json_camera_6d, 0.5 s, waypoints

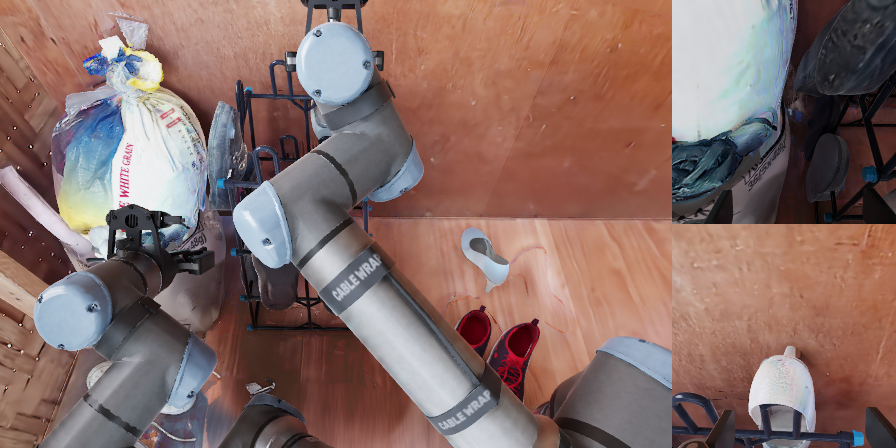R -2 -268 706, 0 -36 93, 100 0 0, 88. L -275 49 757, 1 -14 99, 100 2 0, 88. Camera 1065, 0 -56 -83
{"right": {"position": [-0.002, -0.268, 0.706], "rotation": [0.000, -0.932, -0.363, 1.000, -0.001, 0.001], "gripper": 0.088}, "left": {"position": [-0.275, 0.049, 0.757], "rotation": [0.014, -0.989, -0.145, 1.000, 0.015, -0.005], "gripper": 0.088}}

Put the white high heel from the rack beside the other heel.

{"right": {"position": [-0.013, -0.270, 0.712], "rotation": [0.007, -0.931, -0.366, 1.000, 0.011, -0.009], "gripper": 0.088}, "left": {"position": [-0.275, 0.049, 0.757], "rotation": [0.014, -0.989, -0.145, 1.000, 0.015, -0.005], "gripper": 0.088}}
